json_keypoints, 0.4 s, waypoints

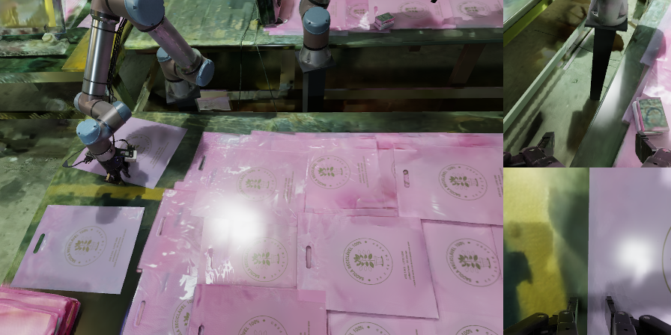R 462 -609 8, 0 0 -100, -85 53 0, 32. L -6 835 198, 7 -48 -87, -99 -16 0, 88. Camera 1352 -143 1147, -58 3 -82, 20 97 -11
{"right": {"points": [462.2, -609.8, 127.9, 484.5, -623.2, 7.8, 440.1, -595.4, 7.9]}, "left": {"points": [-14.6, 893.2, 302.9, -58.7, 826.9, 198.2, 47.5, 843.8, 198.0]}}

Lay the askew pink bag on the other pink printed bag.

{"right": {"points": [461.5, -609.8, 129.5, 471.0, -614.9, 9.5, 453.7, -604.0, 9.4]}, "left": {"points": [-14.5, 893.5, 302.9, -58.6, 827.1, 198.3, 47.6, 844.1, 198.0]}}
